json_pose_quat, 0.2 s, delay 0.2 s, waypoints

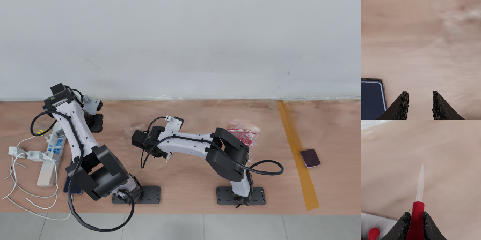R 248 55 103, 67 -32 -67, -43 -90 1, 14. L 227 371 179, 17 0 -99, 0 -100 0, 25. Camera -105 28 859, 48 1 -88, 1 -100 -1
{"right": {"position": [0.248, 0.055, 0.103], "rotation": [0.094, 0.892, -0.198, 0.395], "gripper": 0.014}, "left": {"position": [0.227, 0.371, 0.179], "rotation": [0.001, 0.996, 0.000, 0.085], "gripper": 0.025}}

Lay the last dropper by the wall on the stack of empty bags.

{"right": {"position": [0.231, 0.072, 0.096], "rotation": [0.105, 0.886, -0.207, 0.401], "gripper": 0.000}, "left": {"position": [0.227, 0.370, 0.179], "rotation": [-0.001, 0.997, -0.004, 0.080], "gripper": 0.024}}
